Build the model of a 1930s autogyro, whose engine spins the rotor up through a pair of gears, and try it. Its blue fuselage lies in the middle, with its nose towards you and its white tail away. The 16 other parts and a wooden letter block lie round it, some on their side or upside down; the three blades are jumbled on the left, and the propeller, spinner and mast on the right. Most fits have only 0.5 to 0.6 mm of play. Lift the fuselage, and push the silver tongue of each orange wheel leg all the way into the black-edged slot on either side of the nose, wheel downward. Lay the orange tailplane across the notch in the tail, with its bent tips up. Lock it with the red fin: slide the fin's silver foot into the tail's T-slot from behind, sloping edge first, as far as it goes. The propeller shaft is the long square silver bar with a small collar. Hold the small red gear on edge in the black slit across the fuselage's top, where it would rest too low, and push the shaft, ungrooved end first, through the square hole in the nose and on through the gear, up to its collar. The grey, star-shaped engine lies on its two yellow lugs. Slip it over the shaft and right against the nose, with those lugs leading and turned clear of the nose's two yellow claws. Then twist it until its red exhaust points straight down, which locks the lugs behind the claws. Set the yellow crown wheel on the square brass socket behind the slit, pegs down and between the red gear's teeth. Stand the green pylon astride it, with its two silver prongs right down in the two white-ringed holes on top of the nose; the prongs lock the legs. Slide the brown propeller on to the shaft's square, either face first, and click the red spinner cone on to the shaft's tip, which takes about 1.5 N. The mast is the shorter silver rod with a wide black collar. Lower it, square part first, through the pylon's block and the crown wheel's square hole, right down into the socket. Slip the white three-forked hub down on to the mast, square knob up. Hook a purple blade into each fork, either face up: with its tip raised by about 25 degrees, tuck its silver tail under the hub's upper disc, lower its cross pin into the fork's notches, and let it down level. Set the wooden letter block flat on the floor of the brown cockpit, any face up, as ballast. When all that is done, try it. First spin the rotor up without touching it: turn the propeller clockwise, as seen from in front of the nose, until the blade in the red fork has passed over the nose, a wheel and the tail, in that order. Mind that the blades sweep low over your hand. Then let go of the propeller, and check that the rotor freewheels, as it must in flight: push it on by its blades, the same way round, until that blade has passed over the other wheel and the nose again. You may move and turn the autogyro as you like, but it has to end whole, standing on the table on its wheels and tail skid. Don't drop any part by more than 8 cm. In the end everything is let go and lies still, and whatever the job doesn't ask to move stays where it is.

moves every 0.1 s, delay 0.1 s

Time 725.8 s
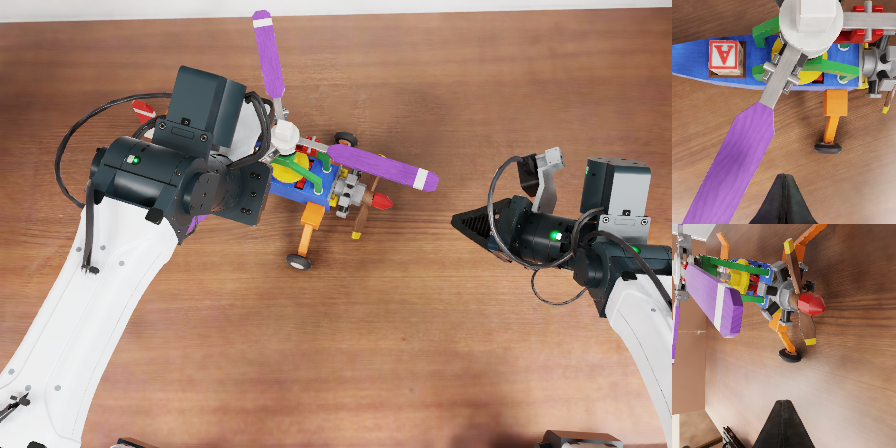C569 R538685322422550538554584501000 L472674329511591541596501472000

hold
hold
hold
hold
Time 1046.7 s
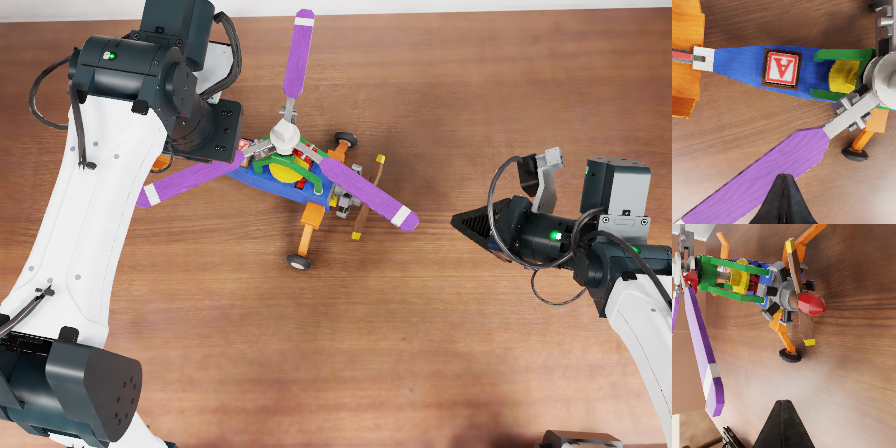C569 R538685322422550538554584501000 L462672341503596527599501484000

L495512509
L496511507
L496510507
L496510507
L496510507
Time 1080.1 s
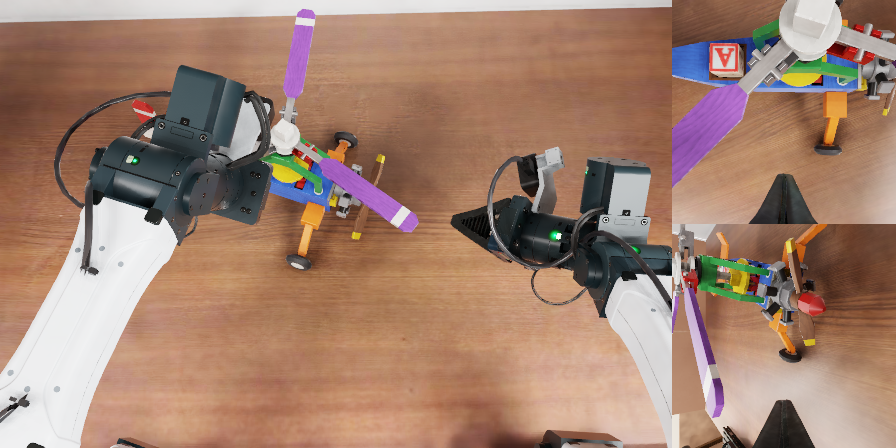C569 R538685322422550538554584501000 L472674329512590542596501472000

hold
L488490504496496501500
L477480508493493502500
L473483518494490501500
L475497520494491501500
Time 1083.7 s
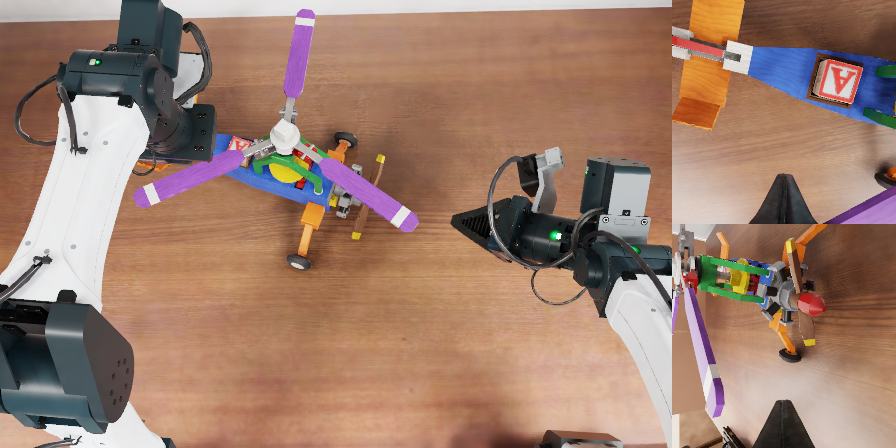C569 R538685322422550538554584501000 L453687344500597524600501494000

L508496474503503500500
L513485470504505500500
L519483469505507499500
L524487470504509499500
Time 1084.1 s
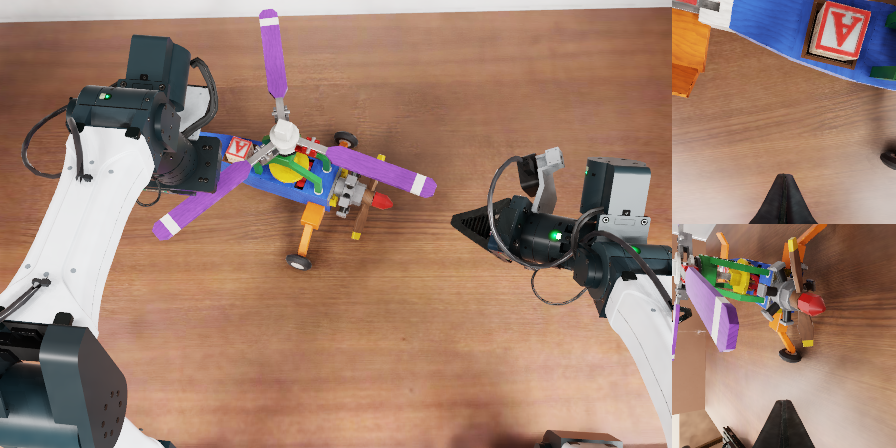C569 R538685322422550538554584501000 L454689336501597523600501491000

L526490471504510499500
L524490478504509499500
L520490483503507499500
L517491488503506499500
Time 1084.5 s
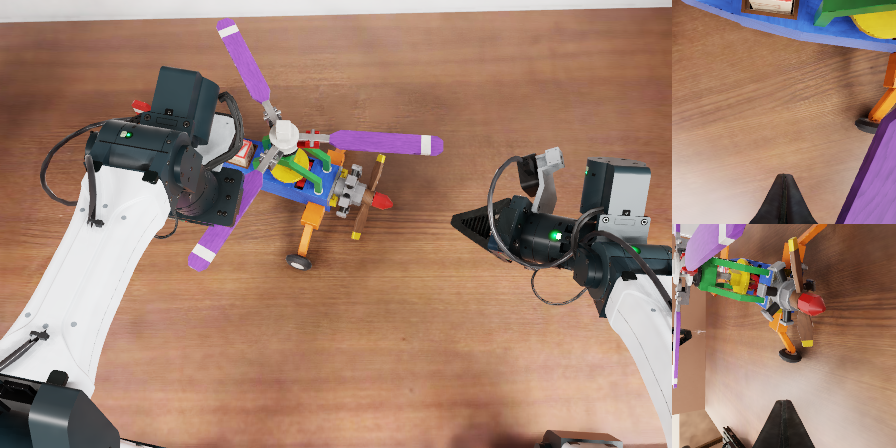C569 R538685322422550538554584501000 L462688326503597524598501481000

L517492488503506499500
L517492488503507499500
L518490489503507499500
L515481492503506499500
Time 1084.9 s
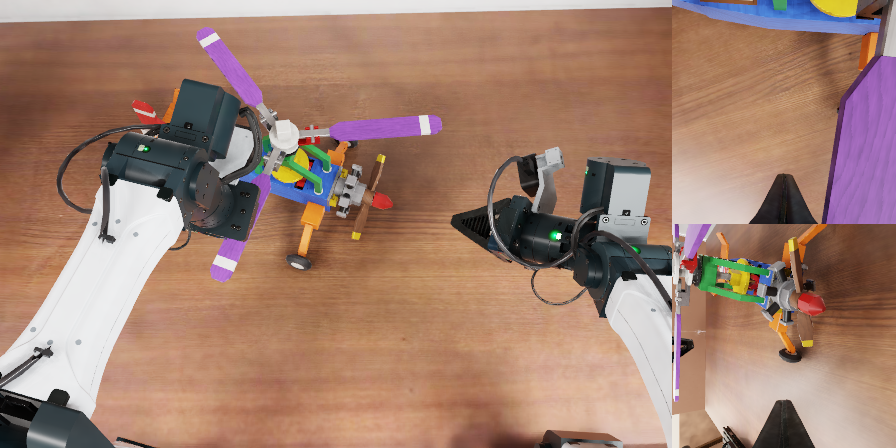C569 R538685322422550538554584501000 L467688323505597523597501475000

L513472493503505499500
L508460496504503499500
L508448503507502498500
L506458505507501498500
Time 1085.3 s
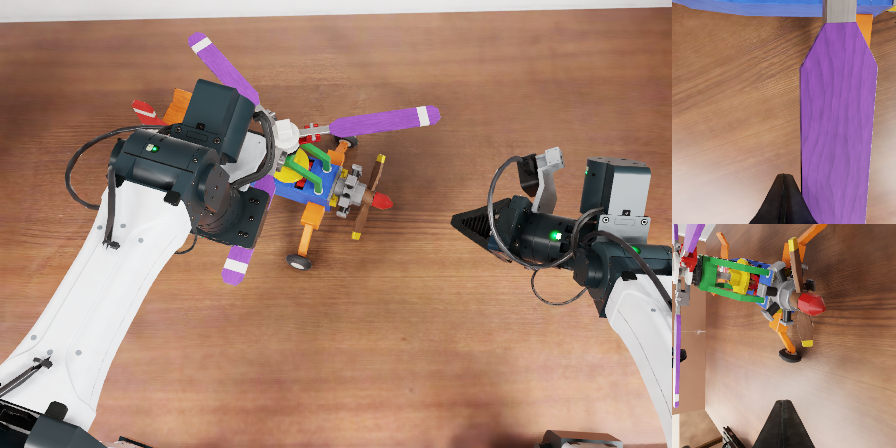C569 R538685322422550538554584501000 L469683320505598520596501471000

L505472505506501498500
L503484502504501499500
L503486501503501499500
L503486502504501499500
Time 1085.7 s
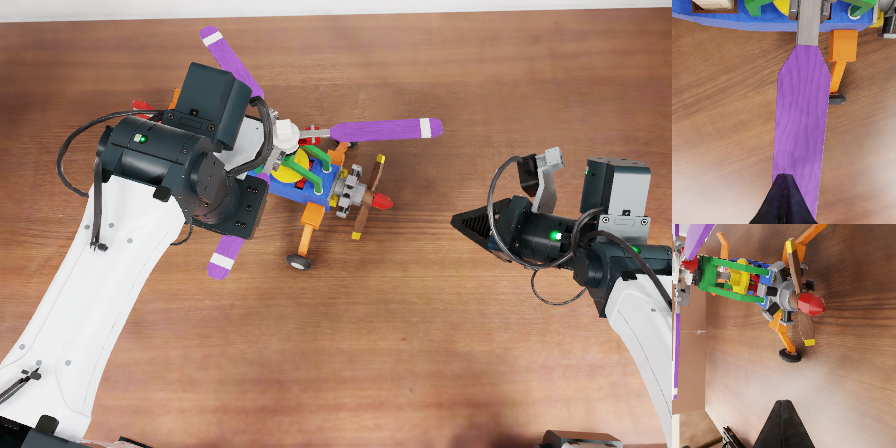C569 R538685322422550538554584501000 L470678321506597522596501471000

L503486502504501499500
L503489502503500499500
L502492500
L501495500
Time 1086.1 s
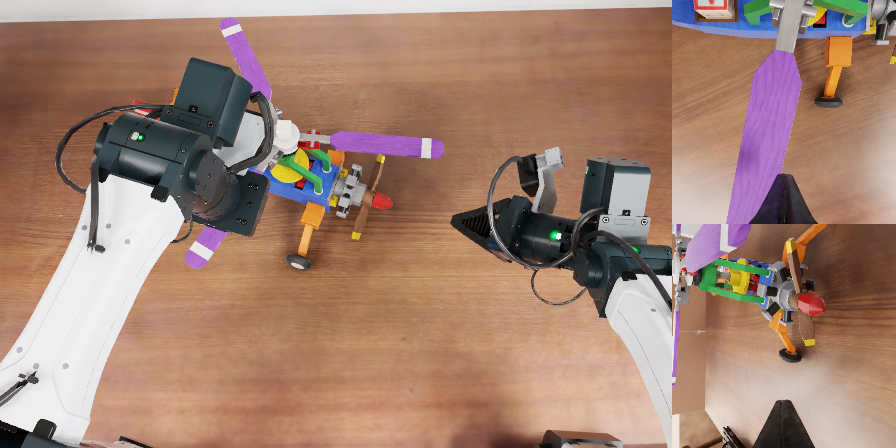C569 R538685322422550538554584501000 L470675322506597524596501470000

L500497499
L499497499
L500498499
hold
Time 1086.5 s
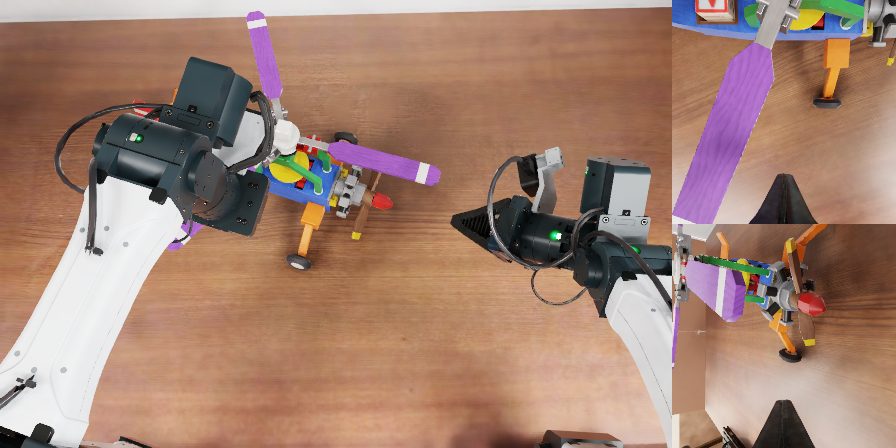C569 R538685322422550538554584501000 L470675321507597525596501471000

hold
hold
hold
hold
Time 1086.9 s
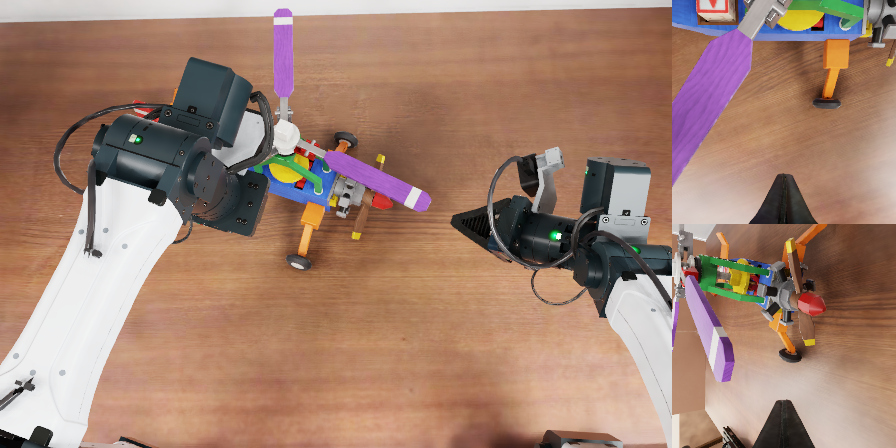C569 R538685322422550538554584501000 L471674321506597525596501471000

hold
hold
hold
hold
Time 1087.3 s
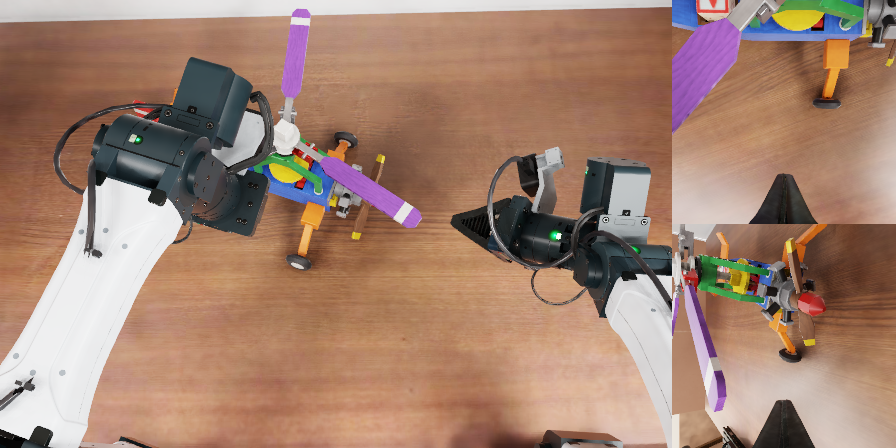C569 R538685322422550538554584501000 L471674321506597525596501471000

hold
hold
hold
L487490515500496500500
L475478529500491500500
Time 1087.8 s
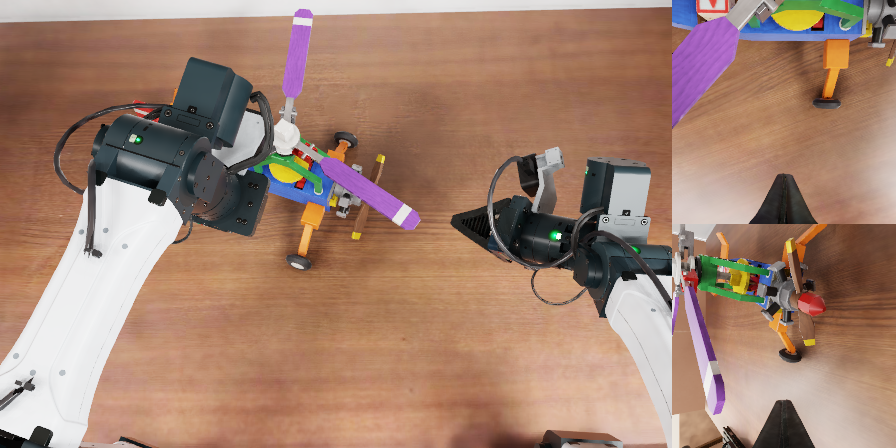C569 R538685322422550538554584501000 L470673321506597525596501471000

L469485539501488500500
L471503537499490500500
L476514529496492500500
L480513524497494500500
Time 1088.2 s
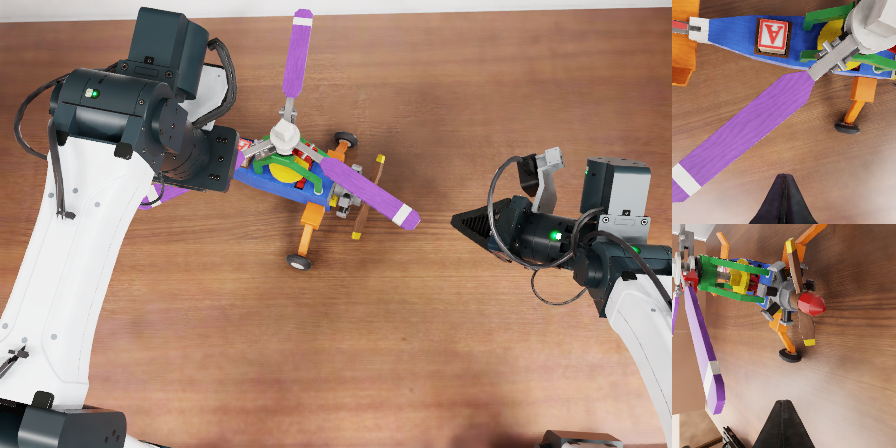C569 R538685322422550538554584501000 L462668332504596528599501483000

L485513520498496500500
L488514516498497500500
L490515515499497500500
L491515513
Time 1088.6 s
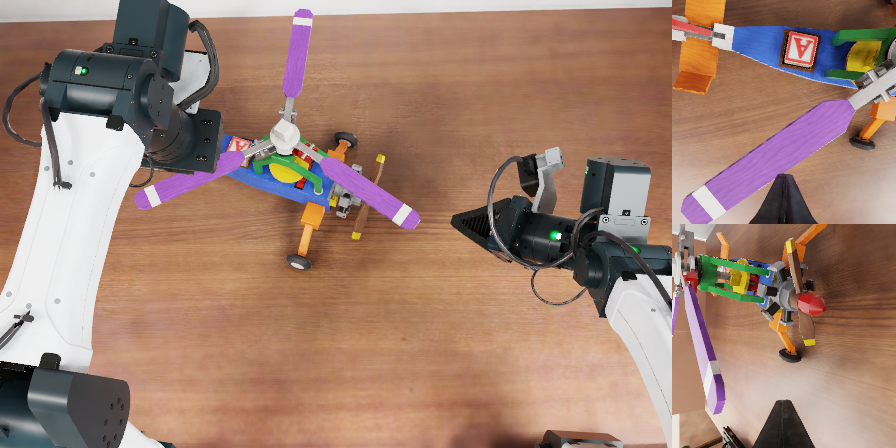C569 R538685322422550538554584501000 L457670337502596528599501489000

L491514511
L491516509497498500500
L492518509496498500500
L492518510497498500500
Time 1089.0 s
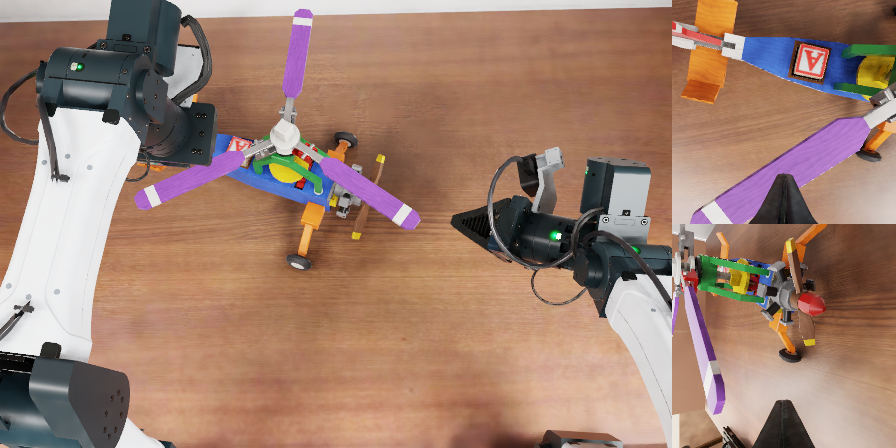C569 R538685322422550538554584501000 L456671339501596529600501491000

L493516509497498500500
L494514506497499500500
L495513504497499500500
L496512504
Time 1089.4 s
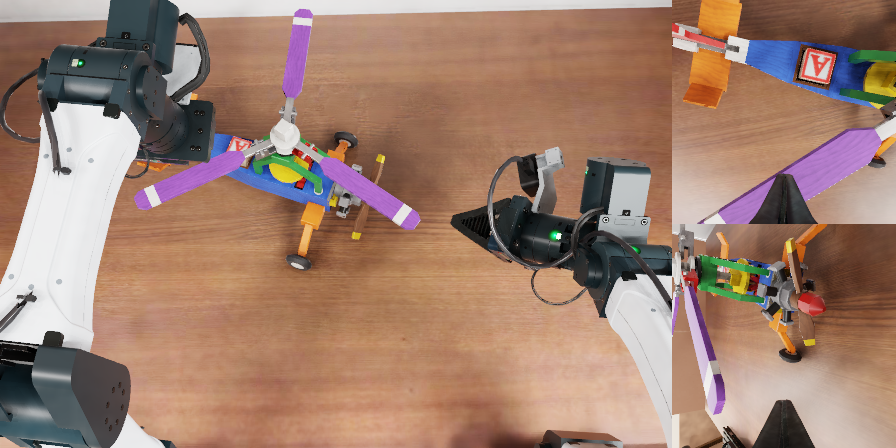C569 R538685322422550538554584501000 L455673340501596529600501492000

L496512504
L496512504
L497511502
L498507501
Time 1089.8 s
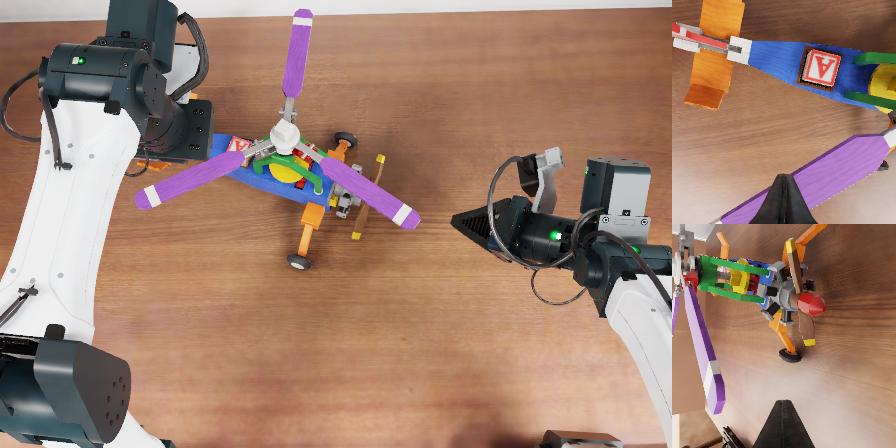C569 R538685322422550538554584501000 L454674341501596527600501493000

L500504499
L500503499
L500503499
L500503499
L500503499
hold
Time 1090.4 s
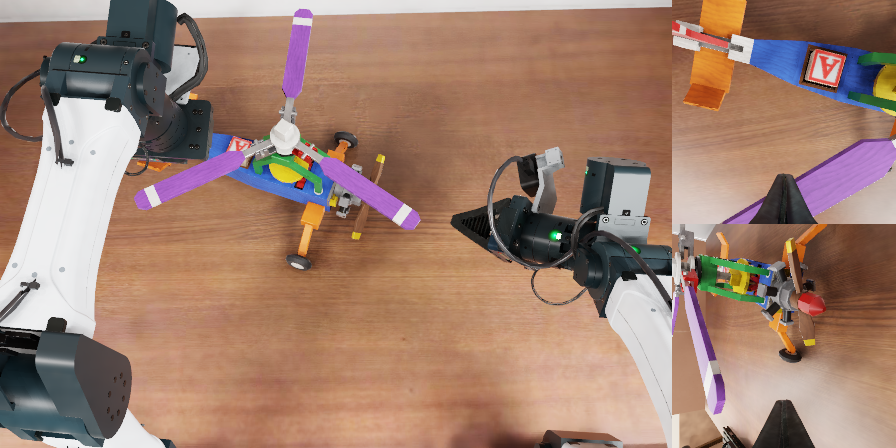C569 R538685322422550538554584501000 L454675341501596527600501494000

hold
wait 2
L500509500
L500519500
L500525496
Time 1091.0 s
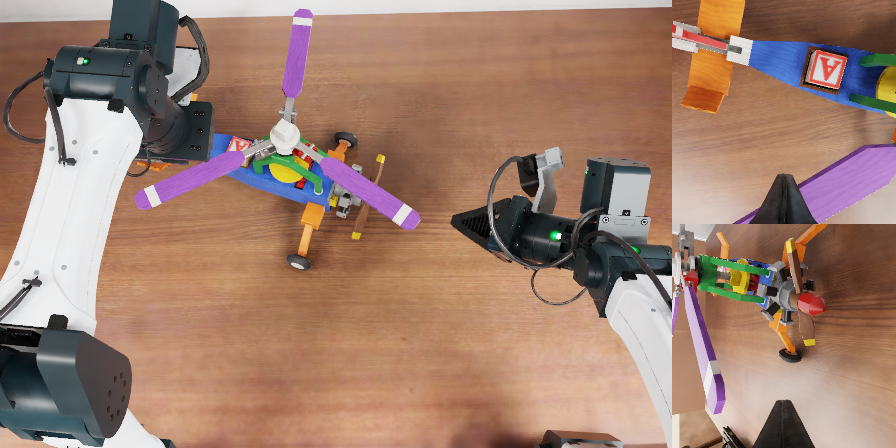C569 R538685322422550538554584501000 L454679342500596527600501493000

L501523493
L504511485501502500500
L508499478502503500500
L514488473504505499500
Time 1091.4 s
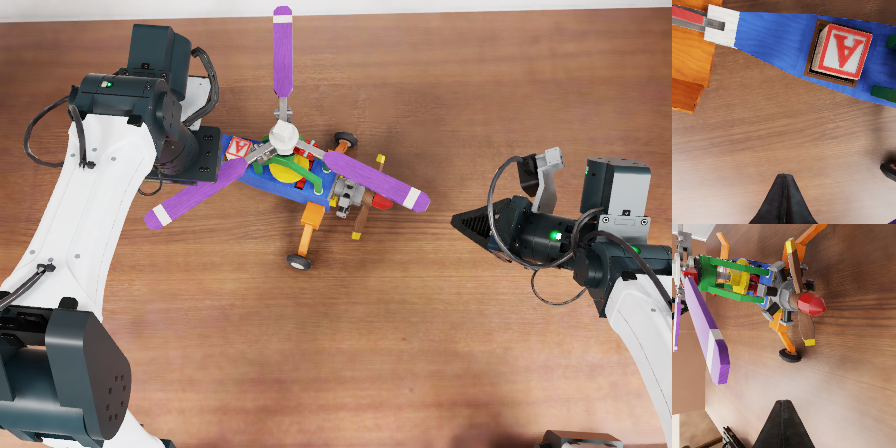C569 R538685322422550538554584501000 L453690338500598521600502493000

L520483471505507499500
L524485471505509499500
L525488474504509499500
L522489480504508499500
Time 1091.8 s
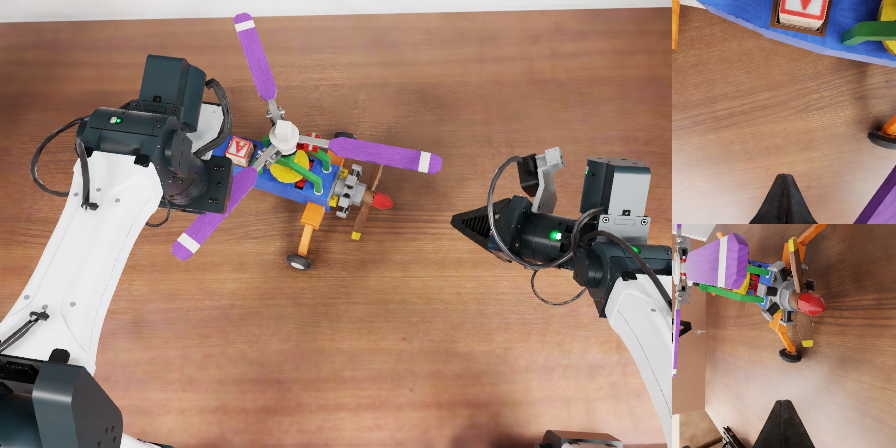C569 R538685322422550538554584501000 L459688330502597523599501486000

L519490485503507499500
L517490488503507499500
L517490488503507499500
L518489488503507499500
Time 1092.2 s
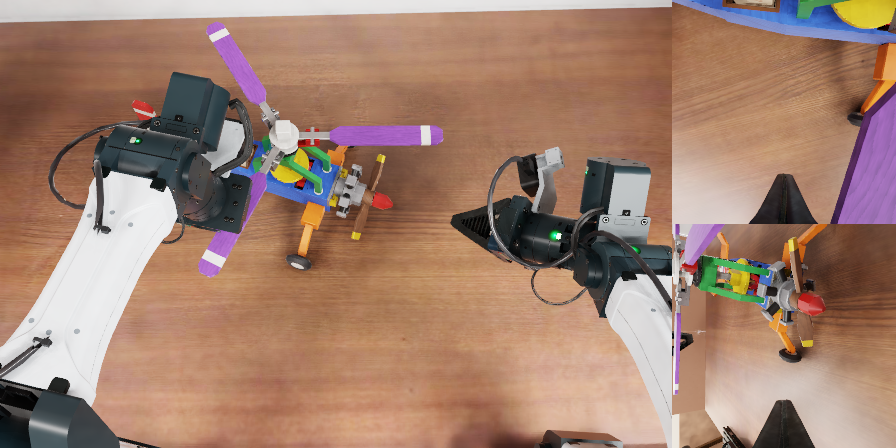C569 R538685322422550538554584501000 L464688325503597523598502479000

L519488488504507499500
L516479490503506499500
L512471491503505499500
L508459496504503498500
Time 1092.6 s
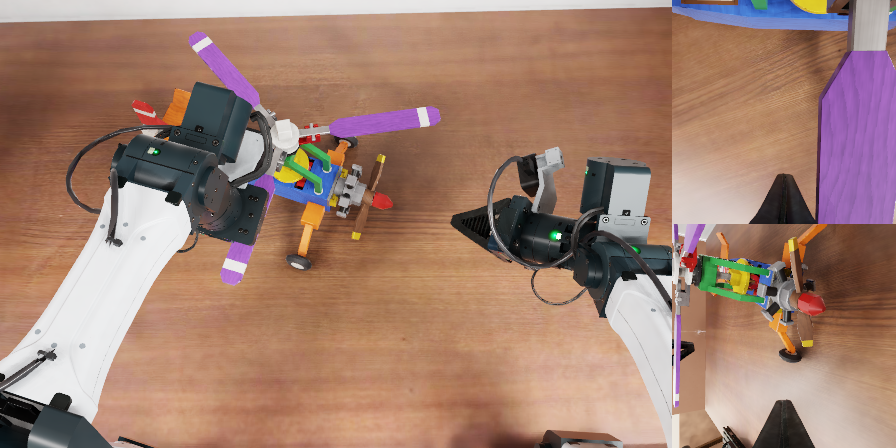C569 R538685322422550538554584501000 L468688322504598521596502473000

L508448503507502498500
L507457504507501498500
L506472503506501498500
L504484500504501498500
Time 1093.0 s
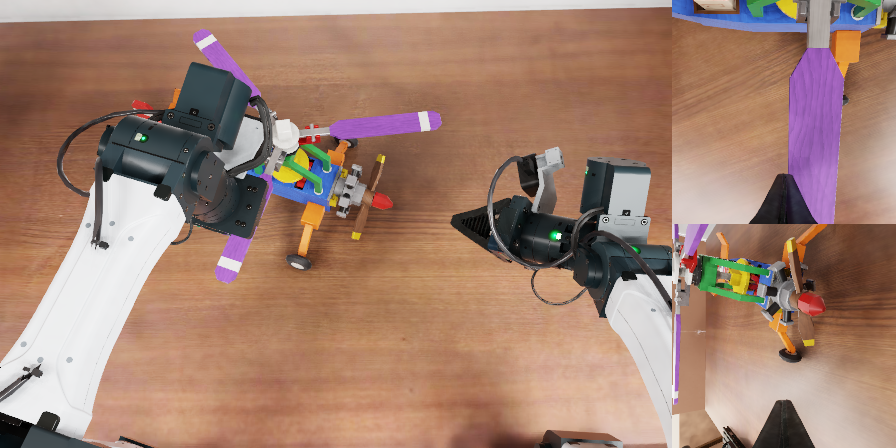C569 R538685322422550538554584501000 L469678321505597523596502471000

L504486500503501498500
L504486500504501499500
L504486500504501499500
L504487500504500499500
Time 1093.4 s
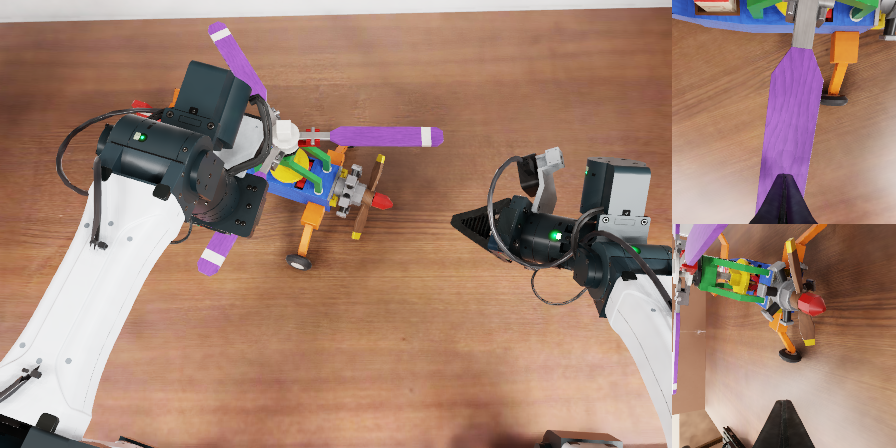C569 R538685322422550538554584501000 L470677321506597523596502471000

L502489500503500499500
L501492499
L500496500
hold
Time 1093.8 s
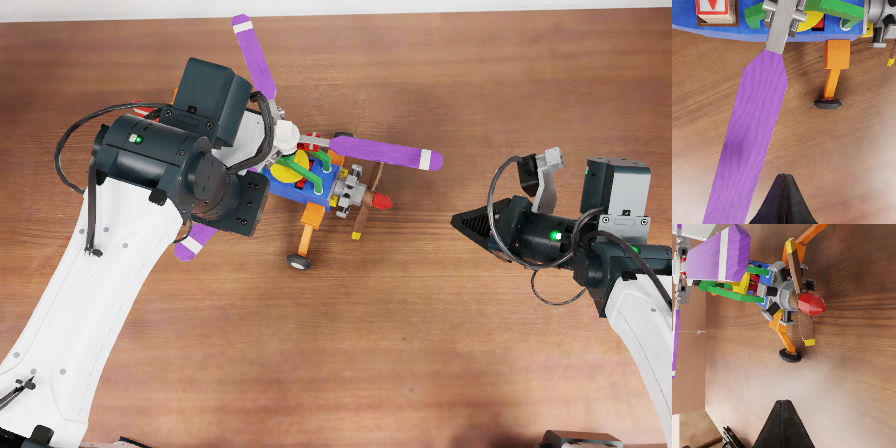C569 R538685322422550538554584501000 L470675321507596526595501470000

hold
hold
hold
hold
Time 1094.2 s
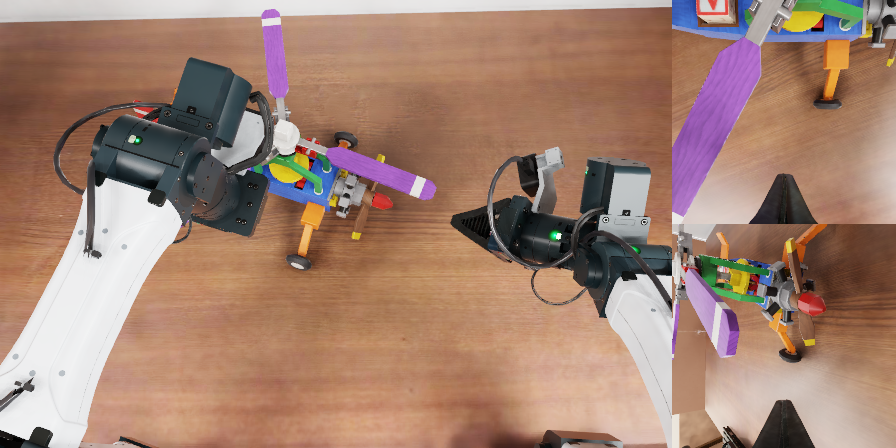C569 R538685322422550538554584501000 L470674321507596526595501470000

hold
hold
hold
hold
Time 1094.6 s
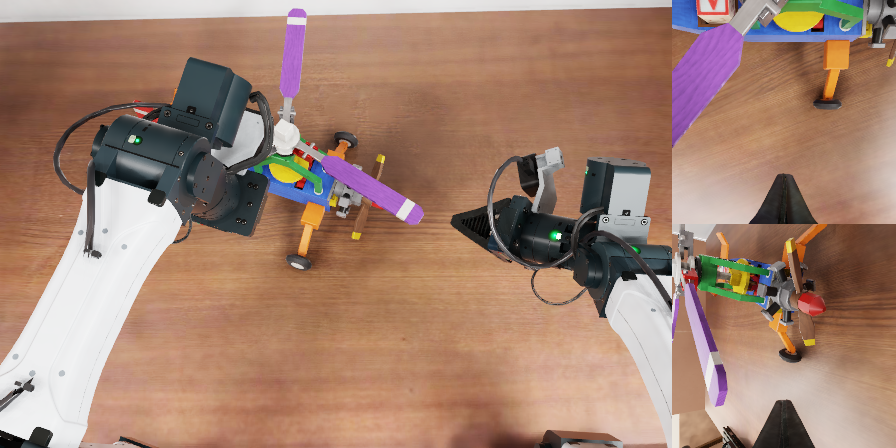C569 R538685322422550538554584501000 L470674321507596526595501470000

hold
hold
hold
hold
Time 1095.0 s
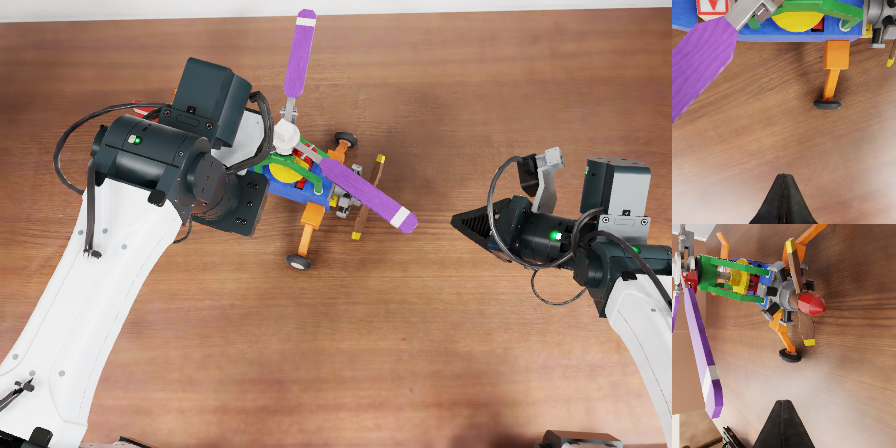C569 R538685322422550538554584501000 L470674321507596526596501470000

L493490514500497500500
L487479528500494500500
L484487539500492500500
L483504537499492500500
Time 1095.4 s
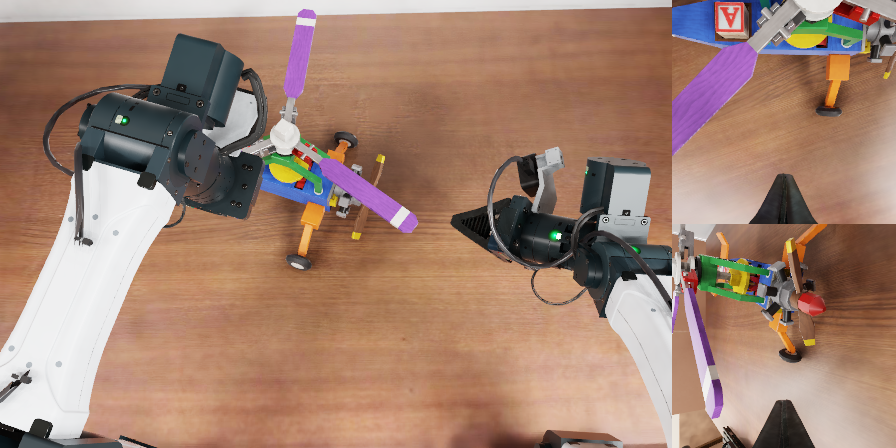C569 R538685322422550538554584501000 L469668326506596528596501474000

L484515529497494501500
L487513522497495501500
L490512519498496500500
L492514516499497500500
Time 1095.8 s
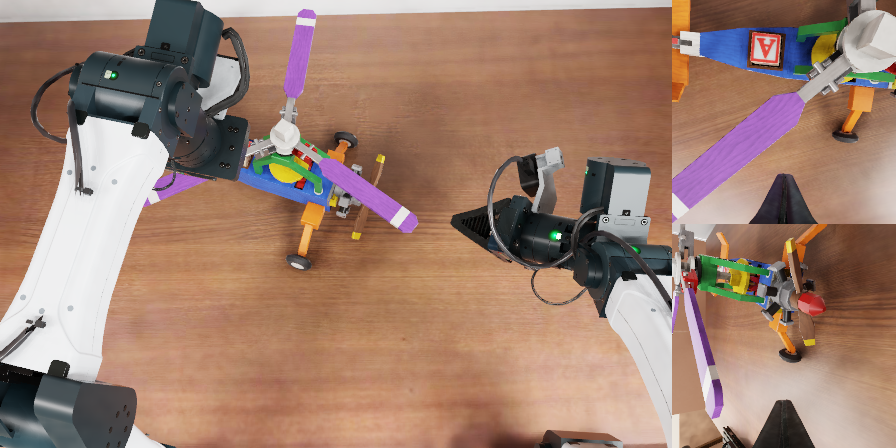C569 R538685322422550538554584501000 L465669335504596527598501480000

L492515514499497500500
L493515512
L493517510497498501500
L493518510497498501500
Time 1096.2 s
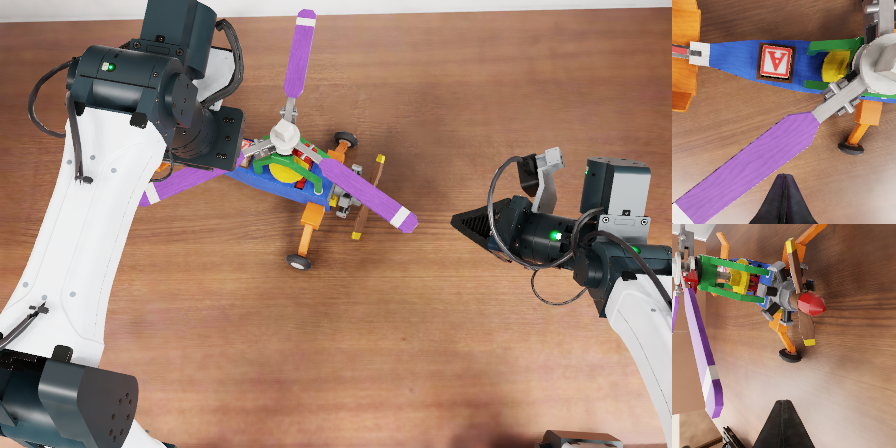C569 R538685322422550538554584501000 L463671338504596529598501483000

L493518510497498500500
L493516510498498500500
L495514507
L496513505
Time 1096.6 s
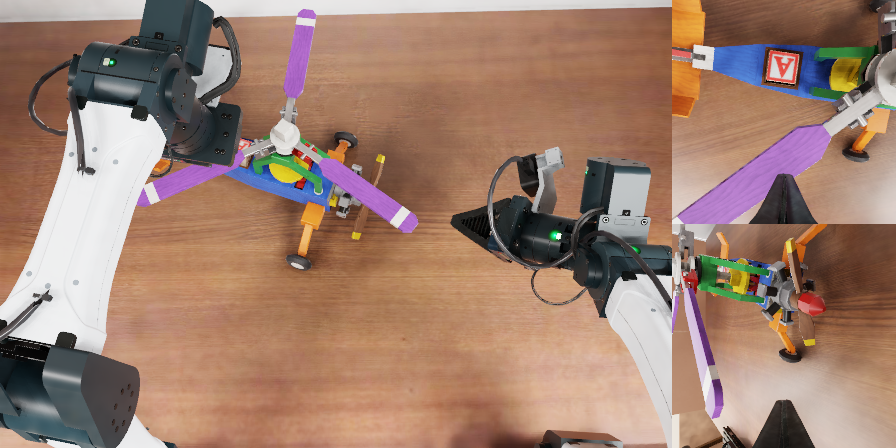C569 R538685322422550538554584501000 L462672340503596529599501484000

L497513504497499500500
L497513504
L497512504
L497512504
L497510503
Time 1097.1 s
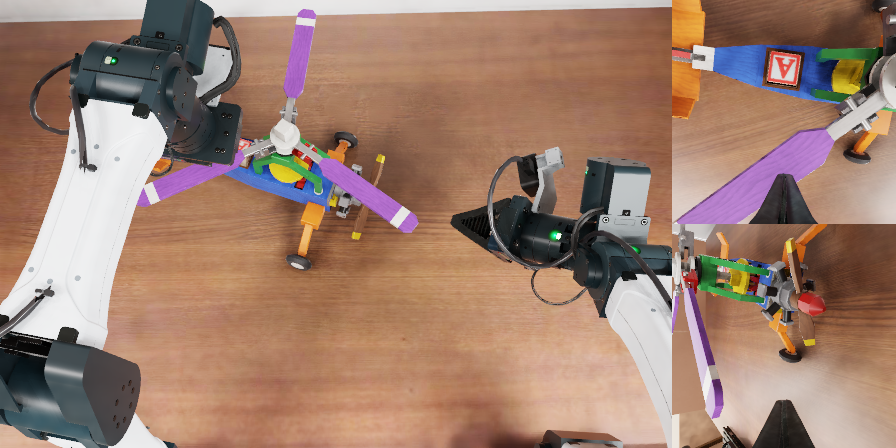C569 R538685322422550538554584501000 L462674341503596527599501484000

L498506501
L499504499
L500503499
L500503499
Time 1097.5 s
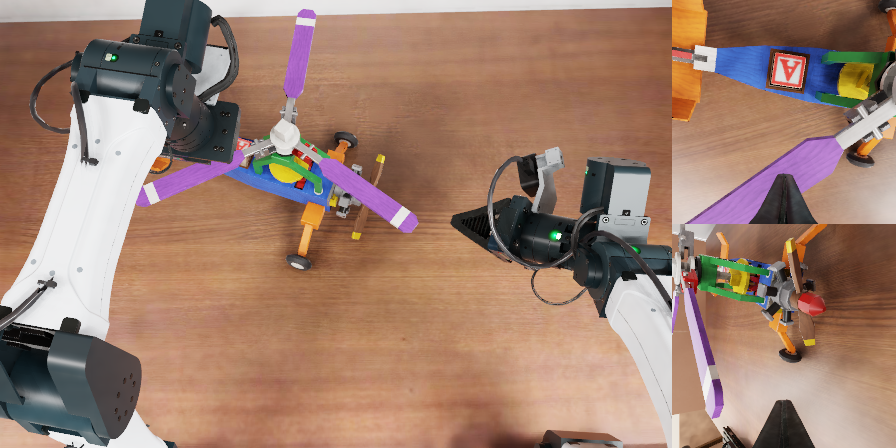C569 R538685322422550538554584501000 L462675341503596527599501485000

L500503498
L500503498
L500502499
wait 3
L488490506500497500500
L476479511500493500500
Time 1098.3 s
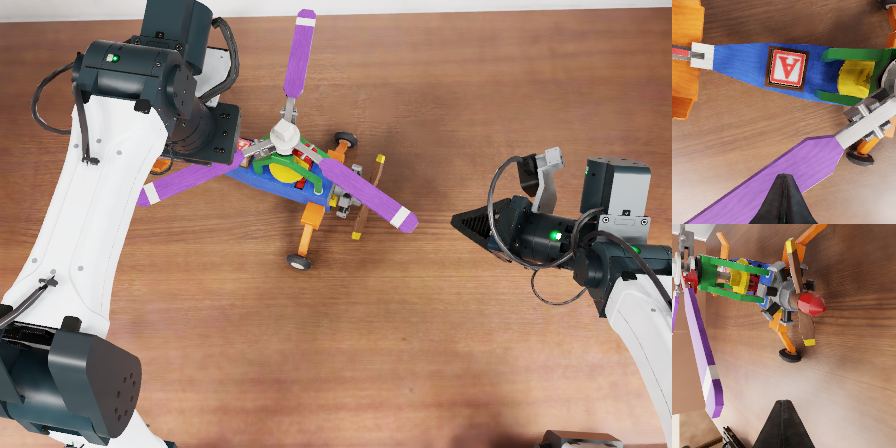C569 R538685322422550538554584501000 L461675341503597526599501485000

L474492514502492500500
L479509515504494500500
L490513507502497501500
L495518498
